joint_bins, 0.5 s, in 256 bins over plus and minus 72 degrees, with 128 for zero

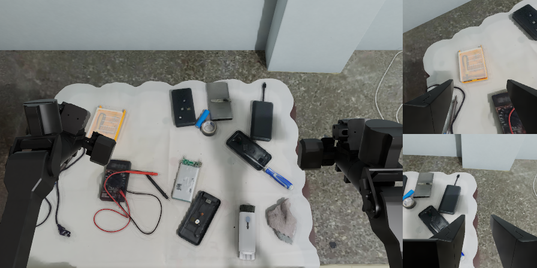R joints 1 69 73 -44 0 -1, 349 -278 296, 77 0 -64, 2 -100 2, 27. L joints 3 83 76 -40 3 25, 402 296 238, 68 -1 -73, -29 -92 -26, 56. Camera 44 8 924, 45 0 -89, 0 -100 0

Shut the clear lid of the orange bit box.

128 128 128 128 128 128 80 124 108 124 123 123 93 167
